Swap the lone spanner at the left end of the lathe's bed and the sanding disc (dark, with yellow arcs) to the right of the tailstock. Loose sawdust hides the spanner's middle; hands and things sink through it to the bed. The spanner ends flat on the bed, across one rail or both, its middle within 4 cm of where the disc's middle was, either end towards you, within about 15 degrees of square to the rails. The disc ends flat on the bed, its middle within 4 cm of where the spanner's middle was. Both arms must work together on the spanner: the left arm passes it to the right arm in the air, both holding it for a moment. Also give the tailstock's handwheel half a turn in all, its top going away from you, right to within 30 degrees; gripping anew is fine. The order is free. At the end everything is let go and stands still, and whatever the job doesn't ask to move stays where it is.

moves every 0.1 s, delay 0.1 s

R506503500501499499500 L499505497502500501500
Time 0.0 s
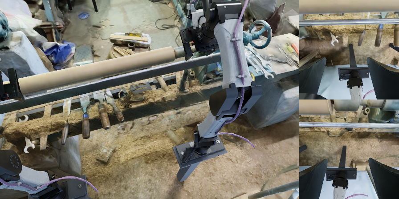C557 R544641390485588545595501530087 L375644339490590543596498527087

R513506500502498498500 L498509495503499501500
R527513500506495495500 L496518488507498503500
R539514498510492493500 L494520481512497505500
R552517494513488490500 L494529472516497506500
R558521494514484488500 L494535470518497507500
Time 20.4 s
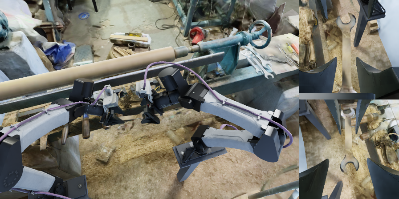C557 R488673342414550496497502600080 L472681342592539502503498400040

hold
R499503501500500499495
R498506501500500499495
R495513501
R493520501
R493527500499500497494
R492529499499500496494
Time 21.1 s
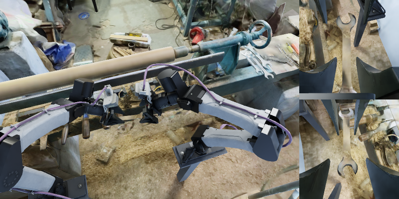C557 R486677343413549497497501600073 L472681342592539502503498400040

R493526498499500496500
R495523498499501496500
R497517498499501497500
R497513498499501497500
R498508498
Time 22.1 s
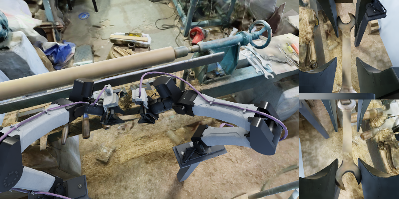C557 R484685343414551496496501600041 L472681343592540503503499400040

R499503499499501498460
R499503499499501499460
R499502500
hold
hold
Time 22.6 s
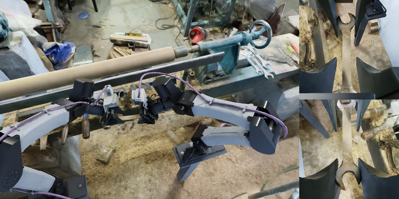C557 R484686343415552496496501600041 L472681342591540503504498400040

L501498499
L501498499
L501498499
L500498499
hold
L501498499
L501498499
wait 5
L501499499500501499536
L501499499500501499536
L500501499499500500530
R499493500502498502490 L496512502497497504500
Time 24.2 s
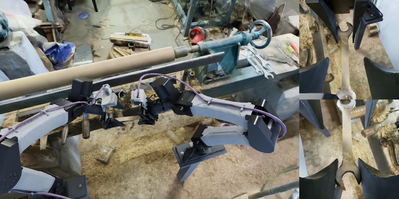C557 R485688343416555497499504600041 L474677341594534500499501400075

R498490500503498503490 L495516505496496506500
R498490500503498503490 L495516505497496506500
R498490500503498503490 L495514505498496505500
R498492500502498503490 L495509505499497504500
R498494500502498502490 L495503503499498503500
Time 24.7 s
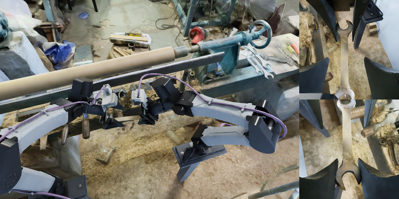C557 R485687343416554497499503600041 L473679342593538501502499400075

R503495501 L493493501
R508495502 L491483502
R519494506500501502490 L489477503
R528495511500503502490 L488472504505500498500
R539496514501504503490 L490473503506501497500
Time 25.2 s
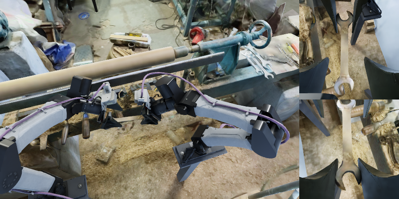C557 R490685344415553498500503600041 L469677341591542501504493400075

R545499513501503502490 L493475502506502497500
R552500513500506501490 L496482500506502497500
R555499514501509500490 L498486500506502497500
R557491519503514500490 L498488499504501497500
R558482526507518500490 L498489499504501497500
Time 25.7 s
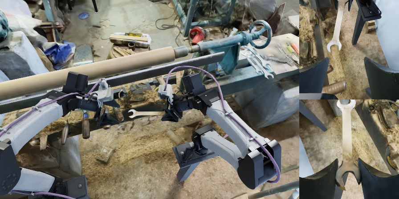C557 R516687348420559512523511597041 L468673342591542501504495400075

R561479532511520499490 L498489499504501497500
R565484534512521498490 L498489499504501497500
R568492535512520497490 L501491500502498497495
R571496535513519497490 L503495501499495498495
R573500532511520497490 L505501502492487499500
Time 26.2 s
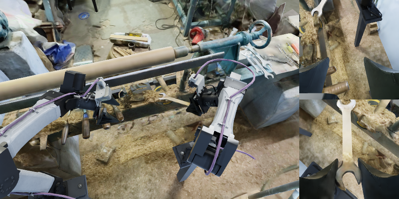C557 R546683358436562544561507579041 L468668344593538505504502400071

R574502530509521498490 L507510501484480499500
R573504527507523500490 L510516502476471500500
R574504526505526501490 L511520503470464499500
R572504525504528504490 L511520507468459499500
R570504525503529508490 L509521511467455498500
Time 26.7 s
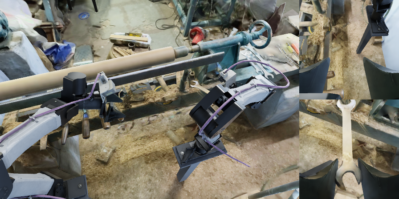C557 R580686369460562567583494555041 L474667346590536525531487406071

R567506526502527511490 L510523515469453496490
R565509527502525513490 L511525517471453494490
R562513529502520514490 L515530518473453489494
R561516530502516515490 L518537520474454485500
R560519532503512514490 L521549520474455482500
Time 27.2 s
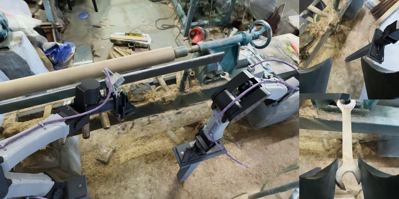C557 R611690381479558578595493530041 L485667350577535554564457436061

R561519533504510512490 L521554520474455480500
R552519534504508511490 L521553519476455479500
R545519537505506509490 L521551519477455478500
R526519540504502509490 L520549520479455478500
R511520543503499509490 L520543522482455477500
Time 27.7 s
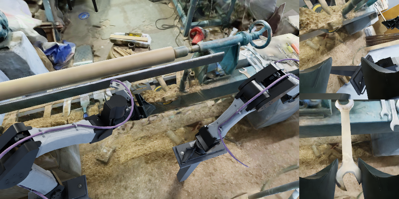C557 R636698394485555582598495521041 L499683354556537574568429484061

R500521545503496509490 L521531527487456475500
R497522545502496509490 L520525529491457474500
R496522539502496508490 L515527531494461476500
R495520535501496508490 L511530530496464478500
R496516525501497507490 L508532531497468480500
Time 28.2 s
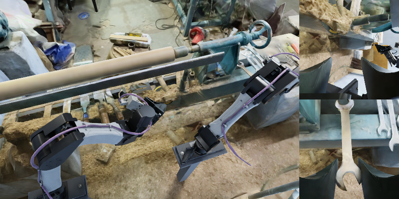C557 R638706411478553582596498527041 L511695363531537587545413521061

R497512519501498506490 L507532530499470481500
R496509510501499506490 L505531526500473484500
R497507506501500505490 L504531521500476487500
R497506504501500505490 L501526514500481491500
R496506503501500505490 L498522510500484493500
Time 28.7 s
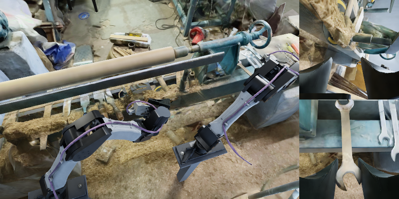C557 R639707415476553582596499529041 L517703373514535592518407533061

R496507502501500505490 L495517505500488496500
R496507502501500505490 L494516502501492499500
R496506502501500505490 L494516499501494501500
R496504501500500504490 L494517498500495503500
R498501501 L494518498500495503500
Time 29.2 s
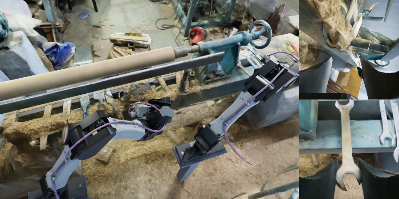C557 R638709416475551582596502528041 L518703374511535593511406534061

L495517498500495503500
L495515498500496503500
L497508499500498502500
L498502500
hold
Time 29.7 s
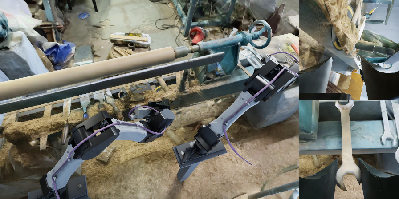C557 R638709416474550582596503528041 L516707374506535594512407534061

hold
hold
hold
R500503499501500500490 L500502500502500500500
R500505499503500500490 L499503501503500499500
R500511498505501502490 L498509502507499499500
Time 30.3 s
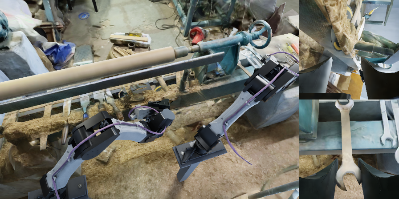C557 R638709417475549583596501528041 L517706375506533594509406532061

R497519494507501504490 L495516502509499500500
R494528489506502508490 L491526501510499503500
R492533487505502510490 L487534499511498505500
R495529486503503509490 L486533501510498507500
R496523486501503508490 L486532503508498508500
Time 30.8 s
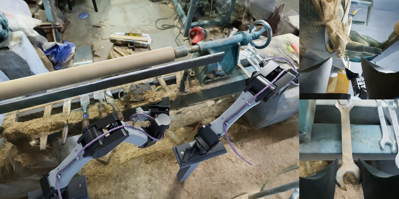C557 R638715419474539588596497529041 L517709377507513599496401513061

R497516487500502506490 L489523508506499508500
R498512489499502505490 L493514513505499507500
R499510489499502504490 L495504518504500505500
R500509489499502503490 L496497520504500503500
R500508489499502502490 L497497515503501502500
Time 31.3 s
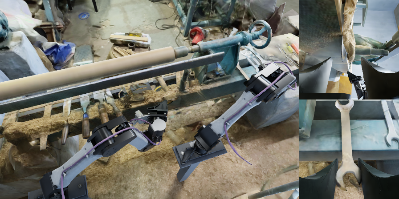C557 R637718418473537589596501529041 L515714381504506600499400506061

R500508489499502502490 L499500510502501502500
R500508489499502502490 L500502506501502502500
R501507491499502502490 L500501504
R501503495 L500500504
R499502498 L500500504
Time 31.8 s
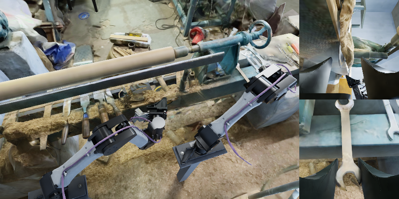C557 R638719416474538589596502527041 L515714383503504600500400504061

R498501499 L500500504
L499500504
L499501503
hold
hold
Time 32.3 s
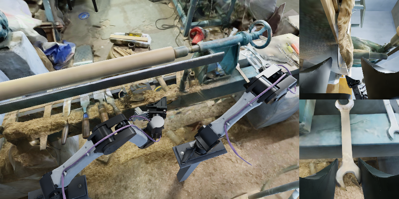C557 R637719416474537589596502527041 L515714384504504600501400504061

hold
hold
hold
hold
R500501500499500500534 L499501499500500500460
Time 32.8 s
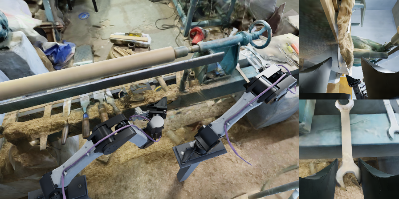C557 R637719416474537589596502527041 L515714384505504600501400504061

R500501500499500500534 L499501499500500500460
R501501500499500500531 L499501499500500501460
R501500500 L499502499499500501478
L499502499499500501490
R502499501
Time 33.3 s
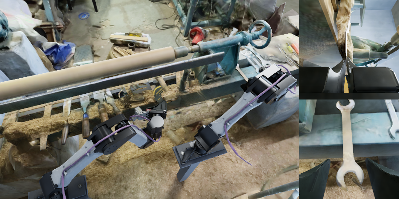C557 R637720415473537589596504527075 L515713384505503600501400503003

R502499501
R503499501
R503496500 L499499499
R503493500 L500497499
R505485499 L500492498
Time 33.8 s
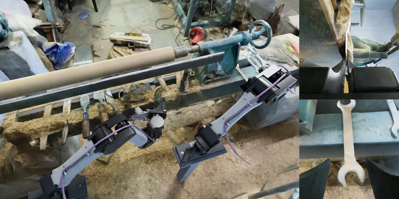C557 R636720415473538588596505527075 L515713384505503600501400503003

R507477498502501497500 L500487497
R510466498505504497481 L499479493498500500498
R511456499507507497481 L500471491497500500498
R506454499509511501489 L498463487494500500498
R500459499510514507500 L497458484492500499498
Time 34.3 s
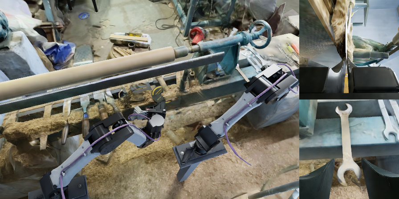C557 R639711415479533592597498523056 L513712382505510599507401510003

R494466498510518514500 L497451481491501498498
R492470497510521520500 L498446480491501495498
R492468497512525524500 L500444482492501493498
R493465499514527526500 L503443484494500490498
R494463505516529527500 L505449487497500490498
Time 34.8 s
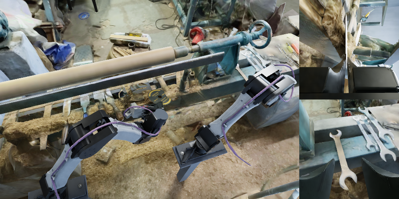C557 R639698415501510599600500499056 L509703375503530595518406529003

R495462512518530525500 L505457491499500490498
R498461521520529521500 L506465495501500490498
R503460526521529518500 L506468498503500491498
R507461532521528513500 L506470499503500492498
R509463535521527510500 L506470499504499493498
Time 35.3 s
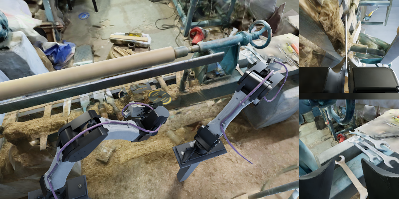C557 R635685425530489595594522473056 L509700373505535594516407533003

R513466535520524507500 L505470499504499493498
R517472534519522506500 L505469499504499493498
R520484527515517506500 L504472500504499494498
R519490522512513506500 L503481501503499496498
R517492517510509505500 L501492501
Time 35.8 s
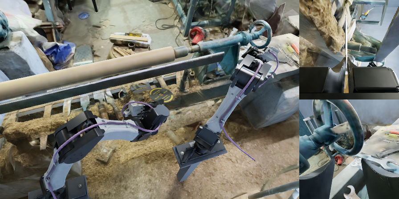C557 R638675439549472583586532460056 L511693372507532595511406531003

R514493515509506504500 L501497502
R509495512507504504500 L501497502
R505498510505502503500 L501498502
R502499507504501503500 L501498501
R500500506503501502500
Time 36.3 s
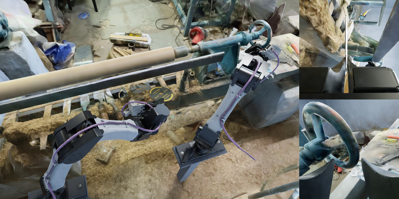C557 R642673443553468578583537459056 L510692372506531595510405531003

R499501505502501502500
R499501505
R499501505
R499501505
R499501503
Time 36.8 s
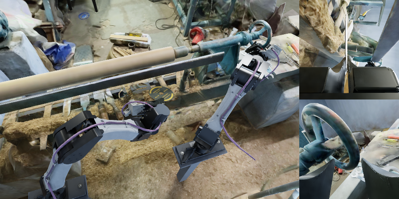C557 R642673444554468578583538459056 L511692372506531595510405530003

R500501501
hold
hold
hold
hold
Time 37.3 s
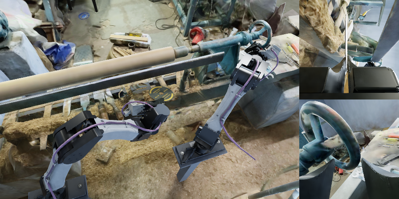C557 R643673444555468577582539458056 L511692372506531595510405530003

hold
R500499500501500500460 L495500498499501501498
R501498500501500500460 L489499495498501502498
R504499499500501500460 L475497489496502503498
R504499499500501500460 L462495482494502504498
R504499499500501500460 L449495477491503506498
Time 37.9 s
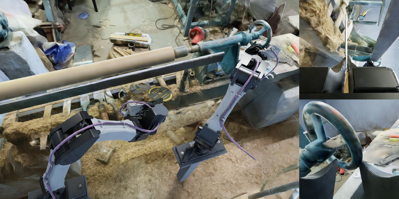C557 R642673444554467578583540460045 L506689369507533594511406532003

R504499499 L440495477490503506498
R504498498497501498490 L436497476489504506498
R504497497493501497490 L437499474489505506498
R505493495485501494490 L438503473488506506498
R505488493478501491490 L438506474488506506498
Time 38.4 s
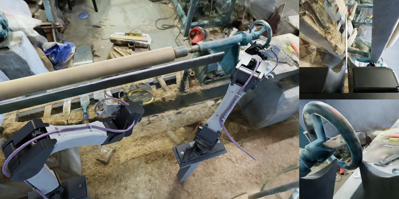C557 R642673444553471579582540460044 L481682361506542590516410541003

R506483490470502485490 L438509475488506505498
R506479488467502479490 L438511475488506505498
R506475489466502475490 L439514475488506504498
R506475490466501474490 L440514475487507504498
R505474493466499474490 L442515474487508503498
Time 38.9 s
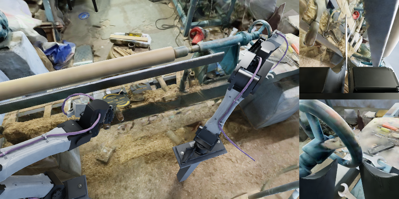C557 R643671442551505586585516449043 L453678356505552585519416550003

R504473495467498474490 L444515473487509503498
R503471497468498473490 L446515472487510502498
R503470500468497473490 L449516471487510502498
R502469503467496473490 L452517471489511501498
R501470505468496474490 L455518471490512500498
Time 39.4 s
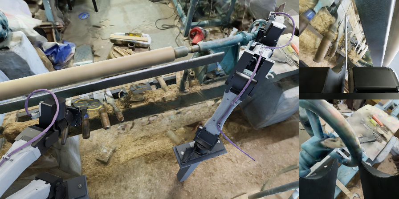C557 R643666439551538577586479454041 L424676350502560580519421559003

R500471508469495476490 L458520471493512499498
R499473510470495477490 L462521471496513497498
R498475512473494478490 L465521471499513496498
R498478513475494480490 L467521471501514495498
R498481514479494483490 L469520472503514494498
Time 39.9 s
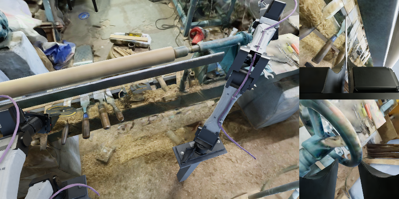C557 R643659439556559558582450472040 L397678342499562579516423561003

R498483514484494485490 L470519474505514493498
R498486513490494488490 L470518476506514492498
R498489512493494490490 L469513479509513493498
R499491512496495492490 L468507484512512496498
R499492511498495493490 L467501488515511499498
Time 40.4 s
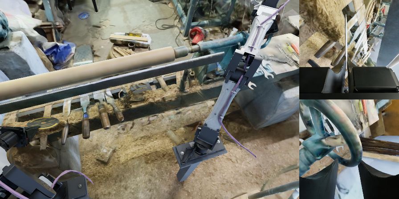C557 R643657440559564549578440483040 L376686332507561579510421560003

R499493511500495494517 L472505492516509500498
R499493511501496494517 L475509494517508501498
R499494510501496495515 L479513497517506501498
R498503500498498499500 L479514498518505501498
R500505494 L480515498518504500498
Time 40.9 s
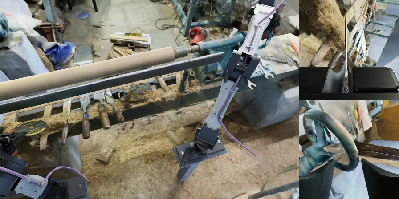C557 R642654445561559553575435486056 L362693330509549586514413548003

R500503492 L481516498518504498498
R497493490502501502500 L481515498518503499498
R495487488504501501500 L481515498518503499498
R493485487507501503500 L484514498518502499498
R492484486508501504500 L486514499518502498498
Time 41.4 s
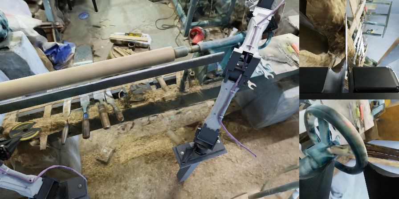C557 R643657444561560551574434488057 L352703329510536593515407534003

R490484484514501507500 L492512501517501497498
R488485482520501509500 L496511502516501497498
R485487479527500513500 L503508503515500494498
R485490478533499516500 L510508502513500490498
R489497478537499518500 L518509501510500485498
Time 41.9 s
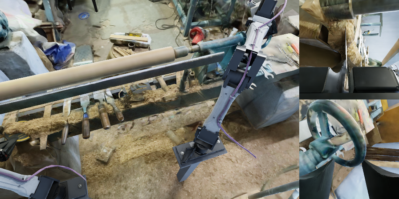C557 R640656440560547565576442472057 L344708331507522597526406519003

R492503479538499520500 L524511501508501483498
R492512482537497521500 L526511502506501483498
R491517486537496522500 L527511502504501483498
R489519489537495522500 L527510501502501483498
R489519491537495523500 L526509501501502484498
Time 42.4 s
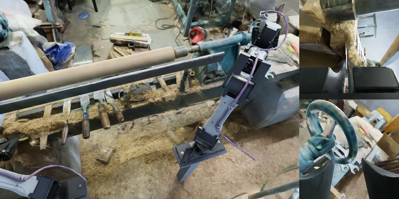C557 R641662435555514582582474449057 L346710333507515599523404513003

R489519494537495523500 L522508499501502486498
R491526498536495524500 L519507498501502488498
R494541503532494526500 L518507497501502490498
R497546506530494527500 L517507497501502491498
R501535509526495524500 L517507497501502491498
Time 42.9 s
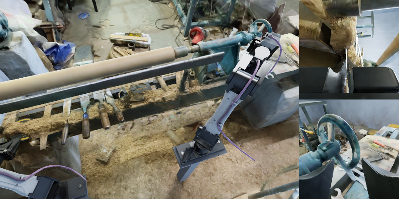C557 R638666437551475582586514451057 L348710333508515599518403514003

R503524511523496521500 L515505498501502492498
R508508512518498516500 L510504498501501495498
R509494515514498511500 L505502499
R506488513510498506500 L502501500
R503487510507498504500
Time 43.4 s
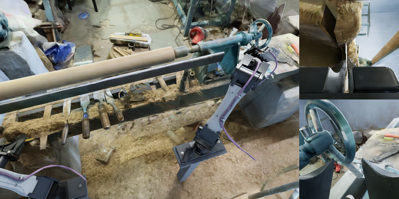C557 R642673441555467577583537457057 L352712332510513599511401512003

R500493506504498503500
R499496504503498503500
R499498504502498503500
R499498504502499503500
R499498504502499502500
